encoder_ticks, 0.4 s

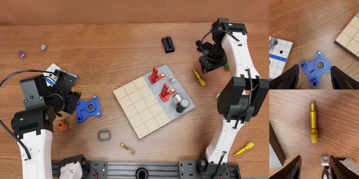R joints -6 127 116 -83 3 -28, 414 -296 113, -8 -5 -100, 39 -92 1, 42. L joints 15 59 59 -55 20 30, 265 254 230, 60 -21 -78, -38 -92 -5, 46. Camera 25 33 888, 36 0 -93, 0 -100 0
1981,3498,3366,1108,2078,1726,42,2218,2723,2718,1420,2278,2393,46

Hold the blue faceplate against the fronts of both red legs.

1979,3530,3314,1136,2098,1720,43,2228,2752,2740,1392,2268,2230,47
